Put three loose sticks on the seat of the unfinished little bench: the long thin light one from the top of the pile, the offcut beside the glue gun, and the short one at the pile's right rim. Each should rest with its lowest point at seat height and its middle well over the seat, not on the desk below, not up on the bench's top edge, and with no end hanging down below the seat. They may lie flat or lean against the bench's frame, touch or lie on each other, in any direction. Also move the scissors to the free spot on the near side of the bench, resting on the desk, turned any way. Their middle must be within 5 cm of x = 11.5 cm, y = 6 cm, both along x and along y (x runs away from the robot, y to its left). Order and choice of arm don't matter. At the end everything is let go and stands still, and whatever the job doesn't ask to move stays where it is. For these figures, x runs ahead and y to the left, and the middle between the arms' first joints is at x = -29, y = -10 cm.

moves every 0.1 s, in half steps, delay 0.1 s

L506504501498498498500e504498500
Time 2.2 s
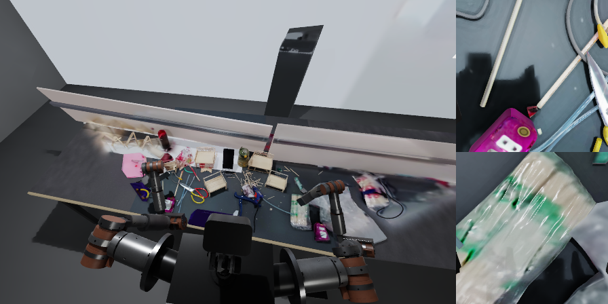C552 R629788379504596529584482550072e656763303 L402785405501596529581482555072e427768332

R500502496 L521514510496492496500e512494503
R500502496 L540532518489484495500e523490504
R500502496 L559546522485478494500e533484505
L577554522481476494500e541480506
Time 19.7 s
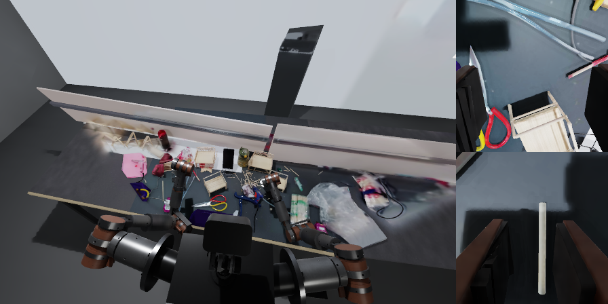C552 R587815397537591517540500408019e593767318 L441768393497598520483480596047e438762336

R498502498
R498502496
R498502496
R500502498
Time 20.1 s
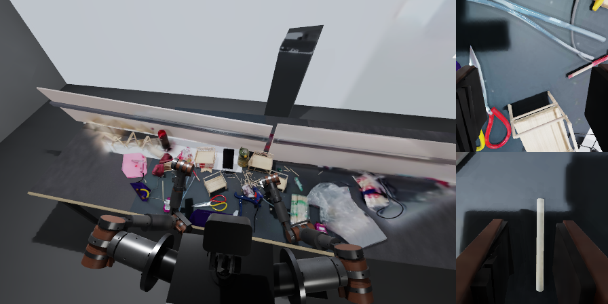C552 R586815396537591517540500408019e593767317 L441768393497598520483480596047e438762336

R500502496
R500502496
R500504496
R500502496
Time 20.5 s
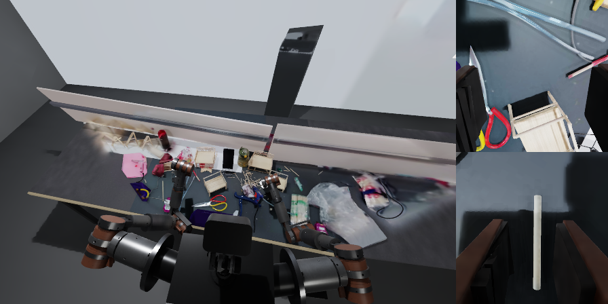C552 R586815396537591517540500408019e593767317 L441768393497598520483480596047e438762336

R500502498
R500504500
R500506500
hold
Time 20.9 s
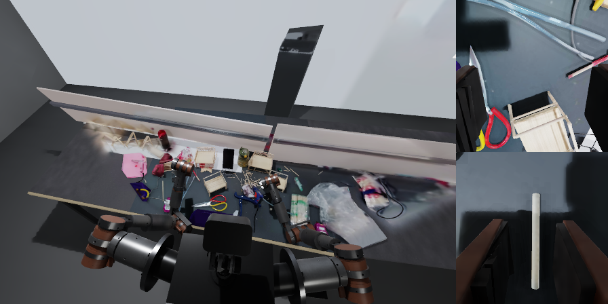C552 R586816396537591517540501408019e593767316 L441768393497598520483480596047e438762336

hold
R500504500
R500506500
R500504500
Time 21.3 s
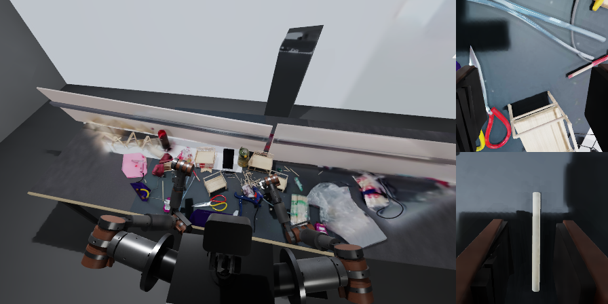C552 R586816396537591517540501408019e593767316 L441768393497598520483480596047e438762336

R500504500
R500506498
hold
R500504500e507498505
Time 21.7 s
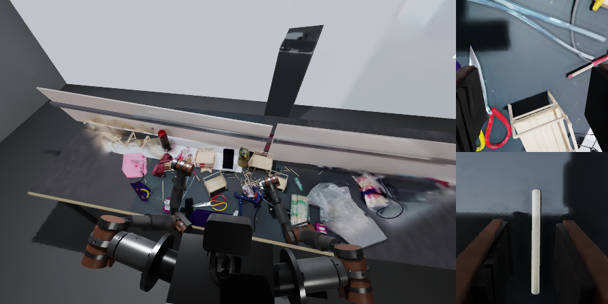C552 R586817395537591517540501408019e594768316 L441768393497598520483480596047e438762336

R500504500e507498507
R502504502
R500504500
R500506500
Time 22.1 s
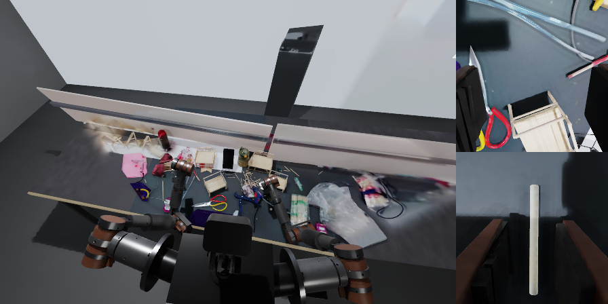C552 R586818395537591517540500408019e594768316 L441768393497598520483480596047e438762336

R500506500
hold
R500502500
R500504500
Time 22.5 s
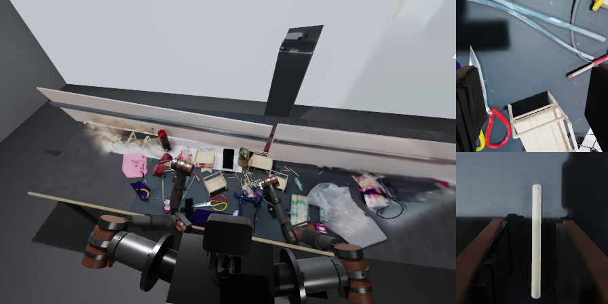C552 R586819395537591517540501408019e594768316 L441768393497598520483480596047e438762336

R500506500
R500506500
R500500500
R500500500
R500500500
R500498498
R500498498
hold
R500500500500500500481
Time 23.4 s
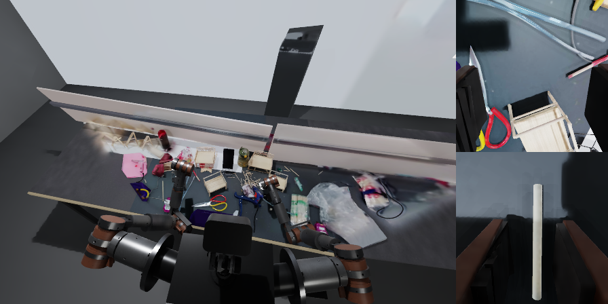C552 R586819396537591517540501408019e594768316 L441768393497598520483480596047e438762336

R500500500500500500481
hold
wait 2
R500486500
R500470500
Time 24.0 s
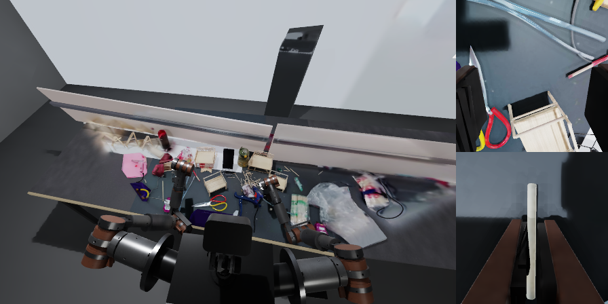C552 R586818395537591516540500408003e594767317 L441768393497598520483480596047e438762336

R488444501
R476422503
R453412509502482500498
R433412513504466498498
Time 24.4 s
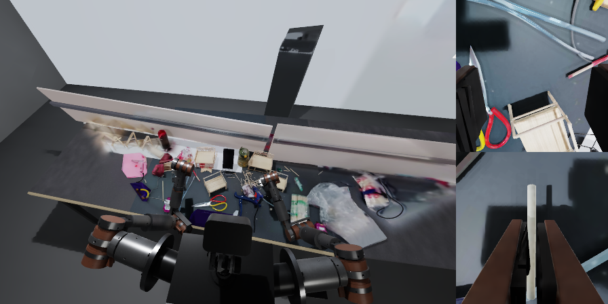C552 R581804395537591518545500411003e591764320 L441768393497598520483480596047e438762336

R419420515504464498497
R411426514504464498497
R409426514504464498498
R409426514504464498498e474458537
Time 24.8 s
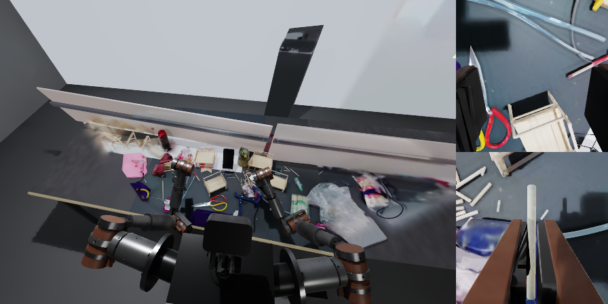C552 R563788398532590530567501426003e587759325 L441768393497598520483480596047e438762336

R449456508502478500497e491472525
R488486503
hold
hold
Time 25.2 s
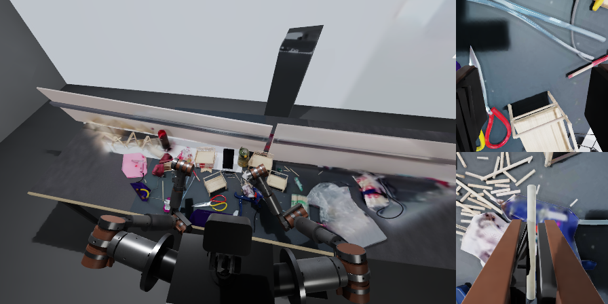C552 R556782399528590534575501433003e584755328 L441768393497598520483480596047e438762336

hold
R498500502e498498500
R490502505498492498497e496496502
R483506506496484498497e496496502
R475508511494476499497e494494503
R467510514492470499497e492494503
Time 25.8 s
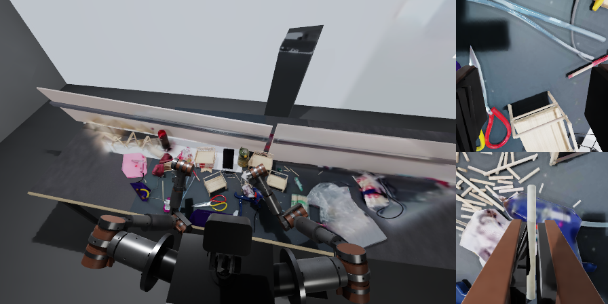C552 R553784400526590534581498442003e583754329 L441768393497598520483480596047e438762336

R459512514492464499497e492492505
R451514515492458499497e492492505
R445514516492452499497e490490505
R441514514492448499497e489488505
